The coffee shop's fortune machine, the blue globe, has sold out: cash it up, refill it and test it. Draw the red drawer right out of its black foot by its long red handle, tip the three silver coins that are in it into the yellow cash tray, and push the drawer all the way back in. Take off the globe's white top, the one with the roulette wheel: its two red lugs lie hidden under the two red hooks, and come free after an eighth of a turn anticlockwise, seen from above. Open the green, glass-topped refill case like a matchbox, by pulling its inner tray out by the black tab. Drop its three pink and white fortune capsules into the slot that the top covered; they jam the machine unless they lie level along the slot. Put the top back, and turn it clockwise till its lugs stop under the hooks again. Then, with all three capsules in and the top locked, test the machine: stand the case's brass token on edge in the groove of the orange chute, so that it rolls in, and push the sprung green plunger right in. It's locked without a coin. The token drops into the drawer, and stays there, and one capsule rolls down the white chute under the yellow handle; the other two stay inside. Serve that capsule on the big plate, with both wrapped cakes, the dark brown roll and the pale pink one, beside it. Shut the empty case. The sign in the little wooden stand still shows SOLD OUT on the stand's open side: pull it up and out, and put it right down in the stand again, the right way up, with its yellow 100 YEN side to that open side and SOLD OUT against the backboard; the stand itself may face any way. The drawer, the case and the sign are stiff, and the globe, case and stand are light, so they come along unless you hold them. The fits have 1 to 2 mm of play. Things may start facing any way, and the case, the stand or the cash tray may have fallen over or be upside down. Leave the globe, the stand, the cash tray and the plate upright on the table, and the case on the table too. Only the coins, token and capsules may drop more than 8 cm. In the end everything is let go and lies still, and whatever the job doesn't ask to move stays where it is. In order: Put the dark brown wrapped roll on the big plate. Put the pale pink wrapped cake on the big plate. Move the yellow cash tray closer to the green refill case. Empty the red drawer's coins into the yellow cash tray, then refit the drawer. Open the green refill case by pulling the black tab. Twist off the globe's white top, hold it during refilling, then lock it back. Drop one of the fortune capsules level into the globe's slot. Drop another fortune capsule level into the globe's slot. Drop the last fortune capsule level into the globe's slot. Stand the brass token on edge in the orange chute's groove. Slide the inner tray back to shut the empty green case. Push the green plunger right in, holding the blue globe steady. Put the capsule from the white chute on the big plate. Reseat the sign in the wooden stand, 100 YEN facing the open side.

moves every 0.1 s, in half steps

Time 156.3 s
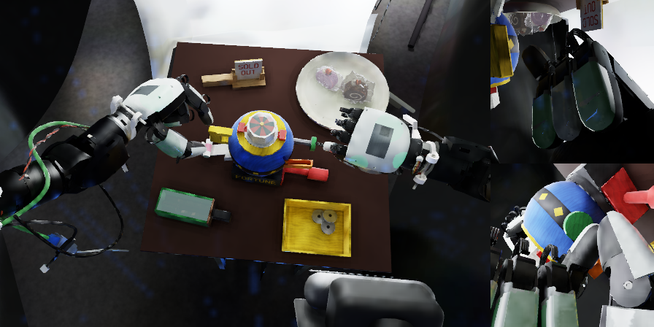C569 R540669319445580477583549472000 L478666326589542480521502598040

R546464484499528473500 L462574494495518529517
R537472488501520482500 L476552496498512520513
R538474487499522480500 L480544498498510517509
R542474485500528474500 L479546496497512518507
R546466481501530473500 L485534497498508514506
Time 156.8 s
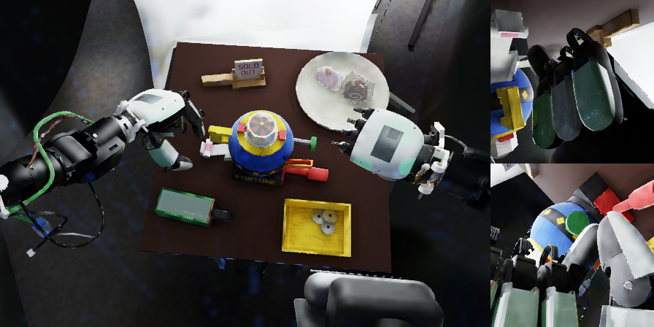C569 R548664316458590486583532455000 L472678324577556470530509595051

R549464478501532473500 L493516501499502506505
R552464479501534473500 L502504499500500500505
R552464476503534475500 L500502500
R552464476504534476500
R552464476502536478500
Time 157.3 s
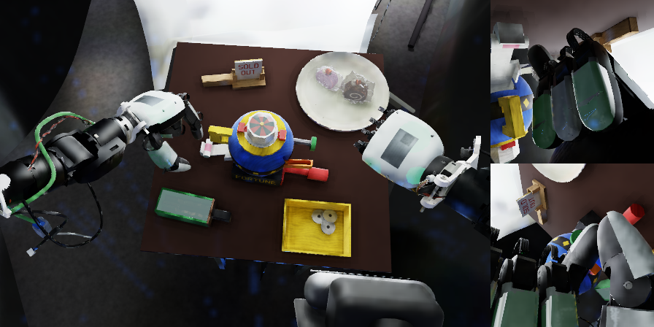C569 R560657311477597497573515434000 L471679324576557470530509595051

R551464474501538479500
R550464476501538482500
R550466476500538484500
R550466476500538484500
R550466476502538486500
